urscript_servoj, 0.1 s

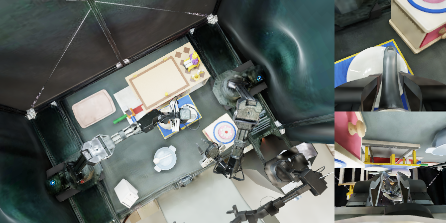R joints 52 28 3 -44 104 139, -171 -153 137, 86 18 -47, -20 98 0, 28. L joints 5 33 -15 146 -37 -129, -20 -158 121, -29 -63 -72, -91 42 0, 24. Camera -109 9 1459, 12 -7 -99, -48 -88 0
servoj([0.9048, 0.4808, 0.0583, -0.7630, 1.8192, 2.4277]) # right
rq_move(143) # right
servoj([0.0797, 0.5833, -0.2549, 2.5465, -0.6485, -2.2557]) # left
rq_move(159) # left

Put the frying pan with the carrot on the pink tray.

rq_move(141) # right
servoj([0.0806, 0.5724, -0.2767, 2.5551, -0.6645, -2.2689]) # left
rq_move(216) # left
